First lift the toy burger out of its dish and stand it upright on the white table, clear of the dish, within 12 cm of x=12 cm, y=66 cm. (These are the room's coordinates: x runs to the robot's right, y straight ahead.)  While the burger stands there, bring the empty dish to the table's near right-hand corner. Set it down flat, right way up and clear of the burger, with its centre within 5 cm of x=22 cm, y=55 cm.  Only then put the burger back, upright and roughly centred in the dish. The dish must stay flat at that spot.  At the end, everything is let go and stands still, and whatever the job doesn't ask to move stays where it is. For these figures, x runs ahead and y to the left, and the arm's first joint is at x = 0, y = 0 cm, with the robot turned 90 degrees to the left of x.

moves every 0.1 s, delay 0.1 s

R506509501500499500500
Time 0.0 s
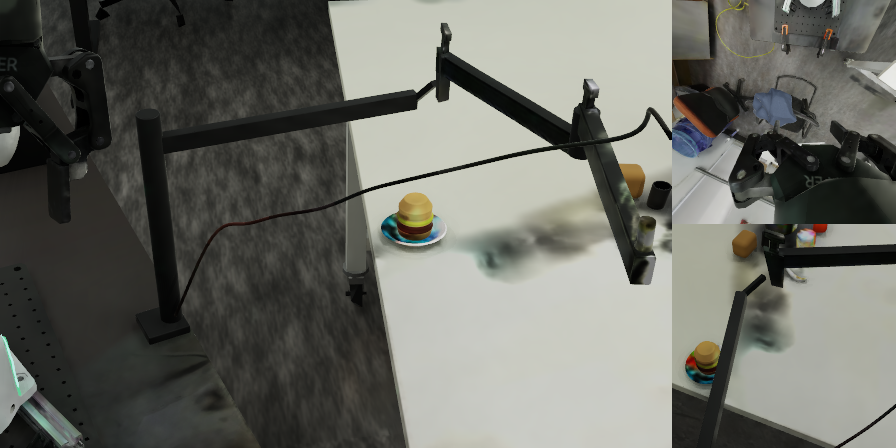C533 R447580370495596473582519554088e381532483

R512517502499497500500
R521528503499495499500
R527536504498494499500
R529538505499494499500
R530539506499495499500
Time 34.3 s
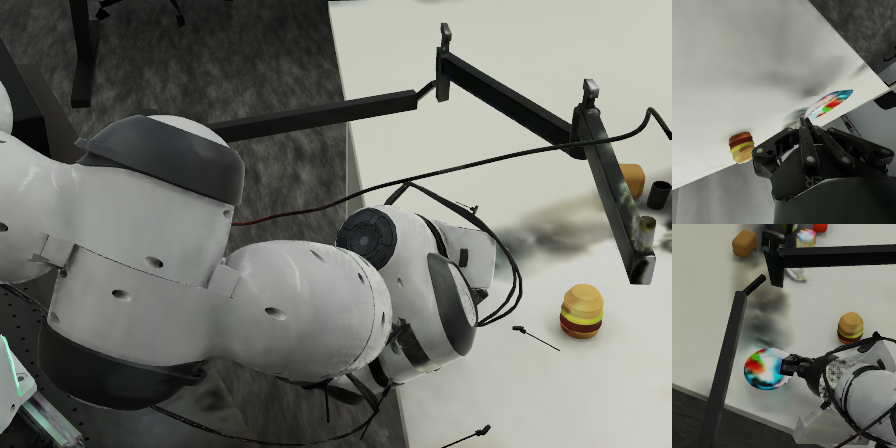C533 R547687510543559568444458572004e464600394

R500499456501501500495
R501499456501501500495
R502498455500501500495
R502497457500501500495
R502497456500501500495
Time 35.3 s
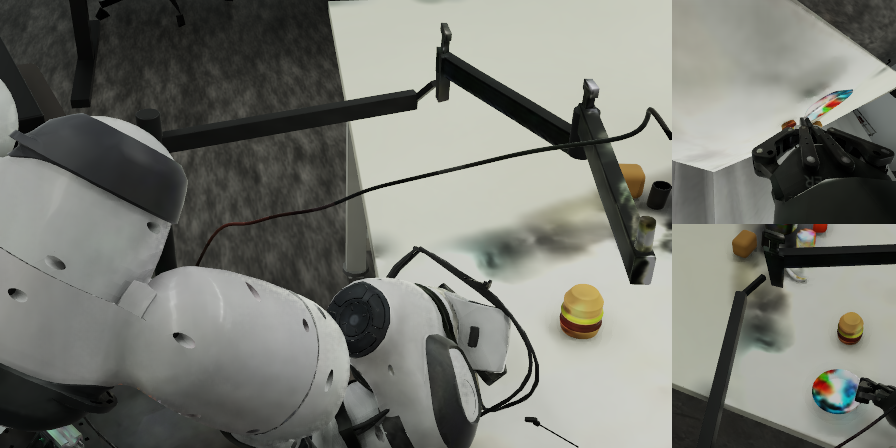C533 R549687475550559564451458576004e454593383

R508497456501503500495
R508497456502503501495
R507498457502502501495e501488503
R506502460502502501495
R506505465
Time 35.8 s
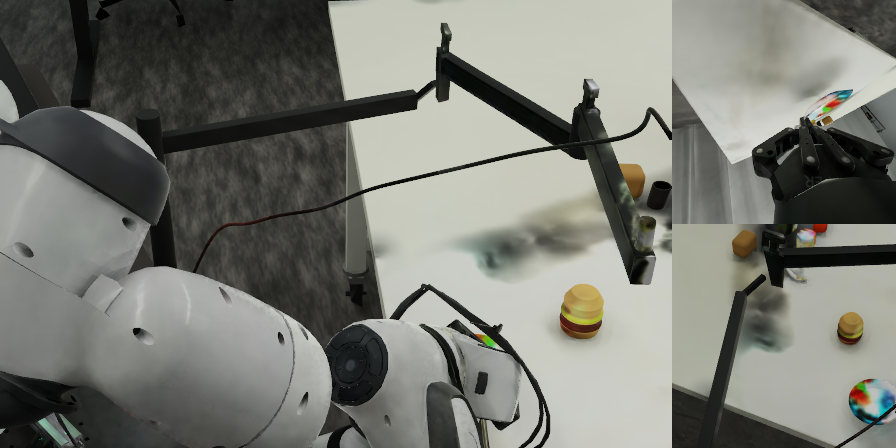C533 R551687458553559561455458579004e451590380

R506506473501500500495
R505506479
R504505487
R503508495
R503510500
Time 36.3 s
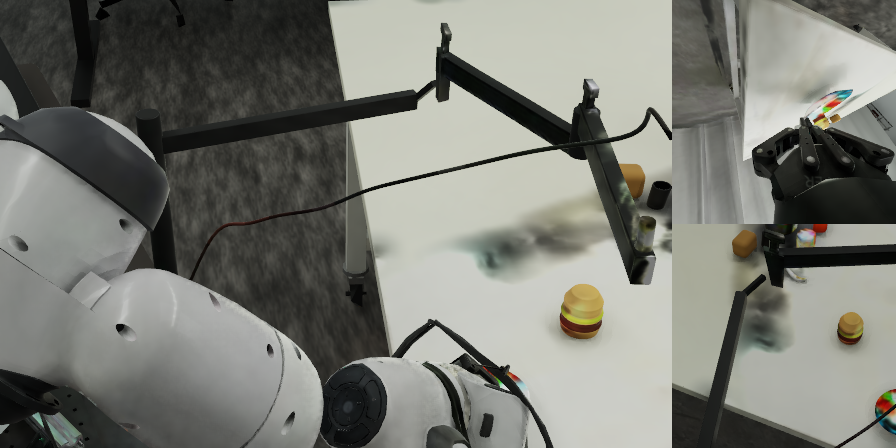C533 R552689446555559559458458581004e450589380

R502511504
R502512505
R501513505503498500495
R501514505503499500495e504521501
R501514505503499500495
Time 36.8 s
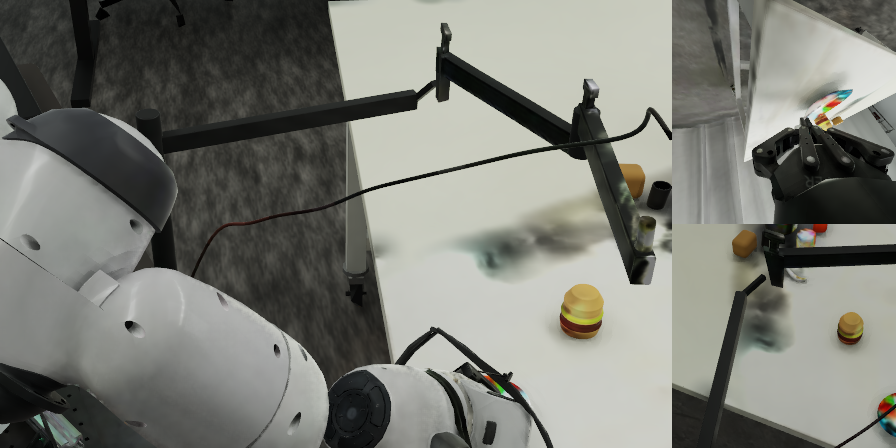C533 R552691445555560559458459581004e451590381

R501512505503498499495
R502510504503498499495
R502507504502498499495
R502506504
R501505505502498499495
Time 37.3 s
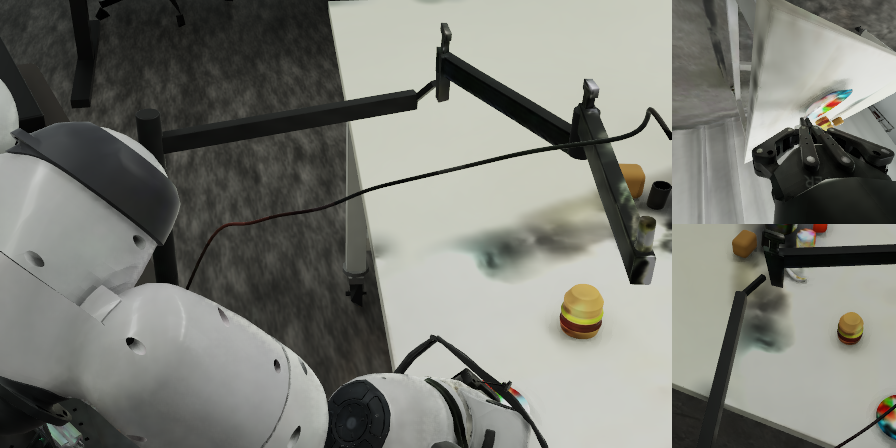C533 R552693445555560559458459581004e451592380

R501505505502498499495
R501504505503499500495
R501503505
R501502503
R500502502
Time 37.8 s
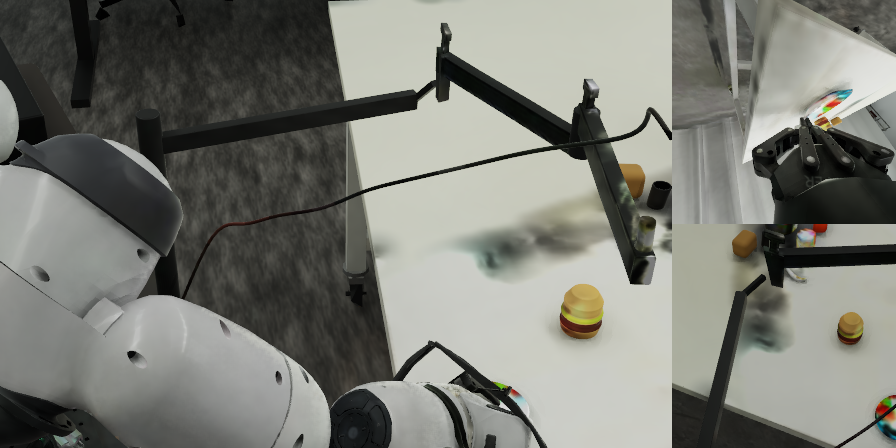C533 R553694446554558561457458580004e451594380

hold
hold
hold
hold
R499500499499500500517
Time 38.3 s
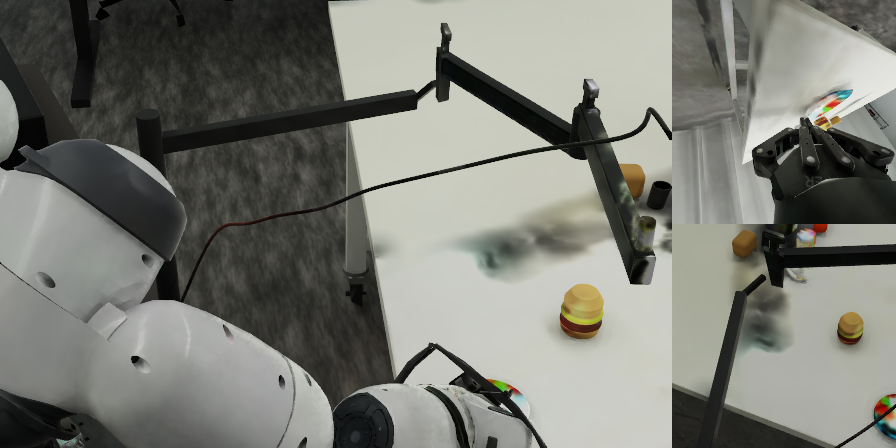C533 R553694447554557561457457579004e452596381

R499500499499500500517
R499500499499500500517
R500500499499500500507
hold
hold
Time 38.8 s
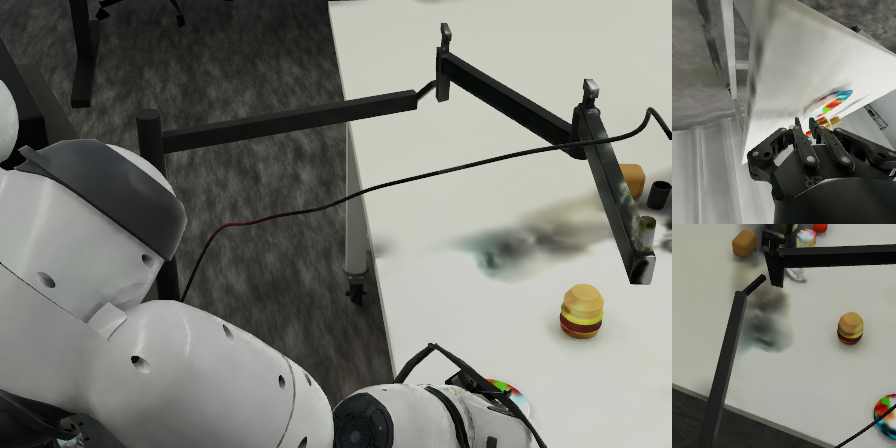C533 R553694447554558561456457579021e452595381

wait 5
R501489498
R502478496
R508469509497498497500
R512462523494495495500
R514469537492493493511
R514481545490492492511
R512491546489492492509
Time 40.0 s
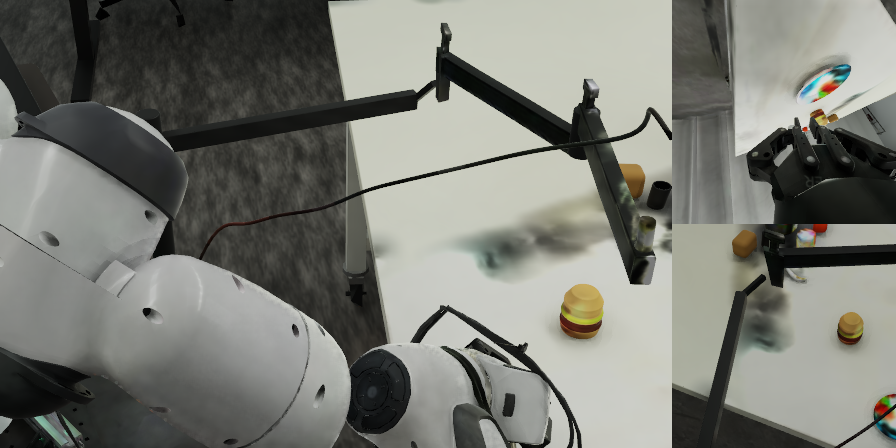C533 R558685452555558560451464580028e454590383

R511498545489491491516
R511500543490491491516
R513500540490491490514
R514499538491492490520
R515499534492493490516
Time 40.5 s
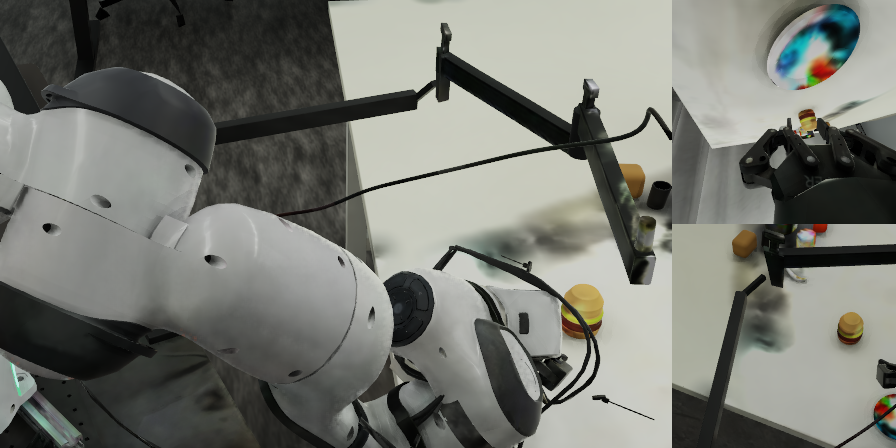C533 R564684470555561557440481578050e460588390

R515499529494494491514
R514500523496495493500
R513502517497496494500
R512502514498496495523
R510502512498497495523
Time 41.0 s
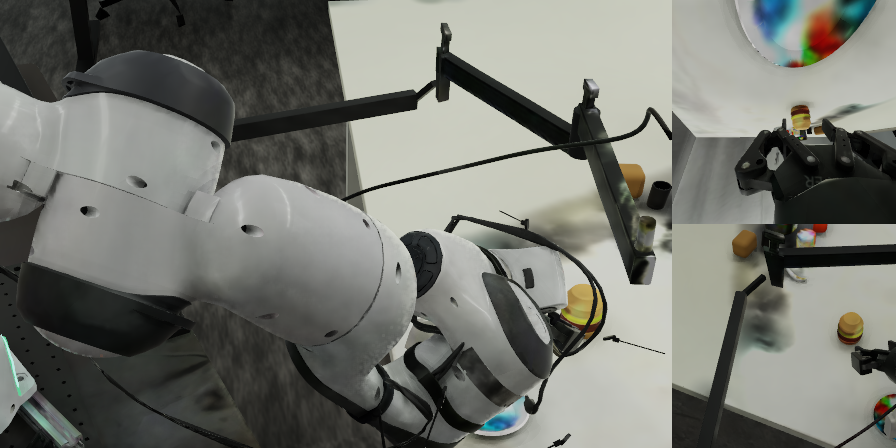C533 R568683480556562555434493575066e464587396

R509503511499497496521
R508503510499497496511
R508503510499497496500
R508503510499498496500
R508503509499498497500
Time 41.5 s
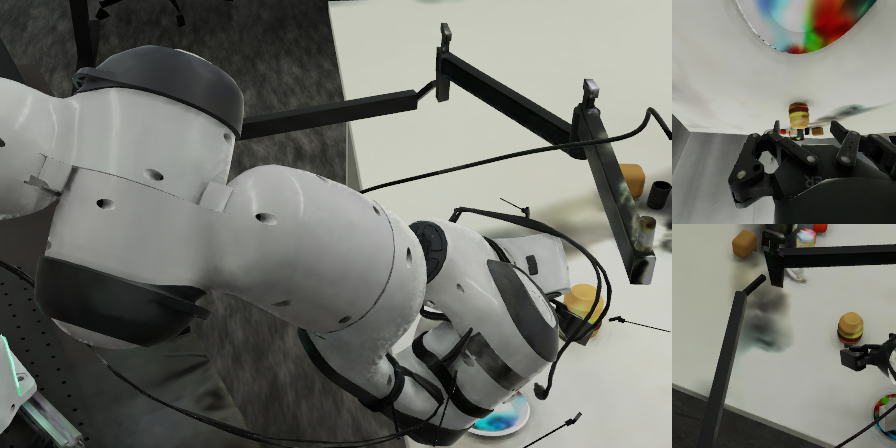C533 R569683484556562554432497573088e466588398

R507502506500498497500
R506502504e500513498
R505503501
R504503500
R503503500
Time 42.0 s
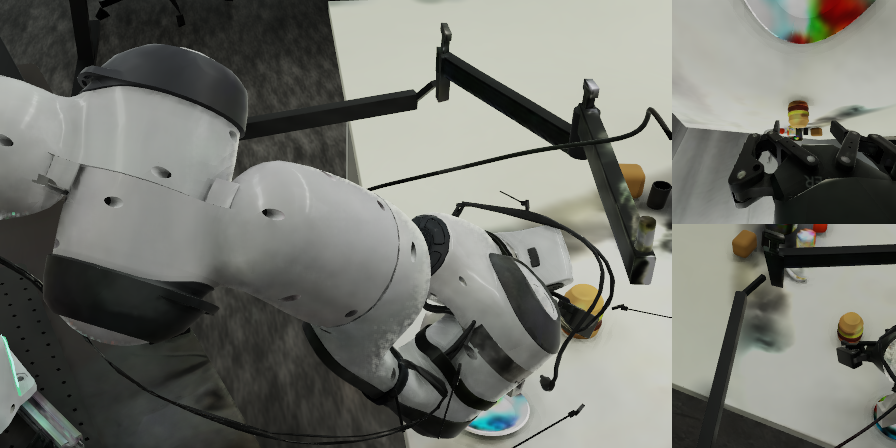C533 R571683485556562554431501572088e467588399

R503503500
R503502500
R502501500
hold
hold
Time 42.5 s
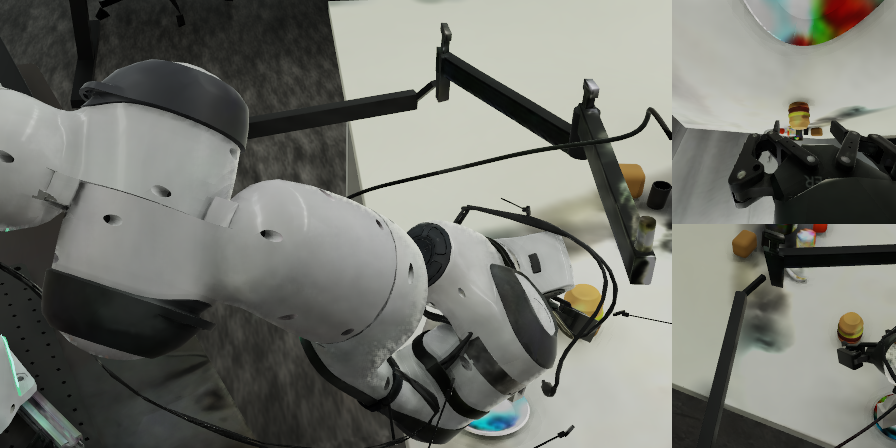C533 R571684485557561555431500572088e466591398

hold
R500498501
hold
hold
hold
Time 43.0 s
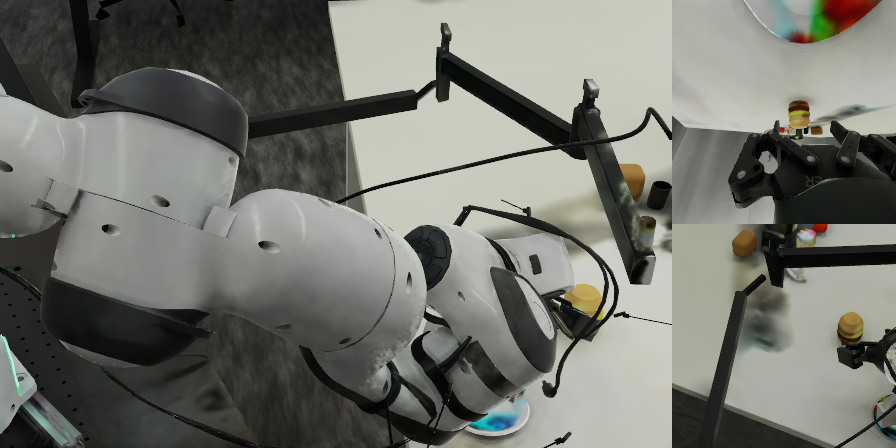C533 R571683486557561556431499572088e466592398

hold
R505505505
R511509510
R517514516
R520519521
R516516518
R514515517
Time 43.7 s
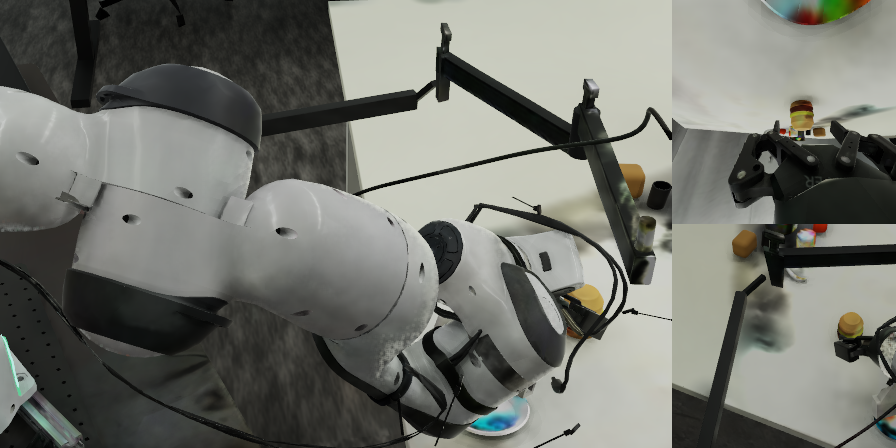C533 R576686489557561554432500573088e469593403

R513513514
R510510509
R509509509
R508508509
R505507508
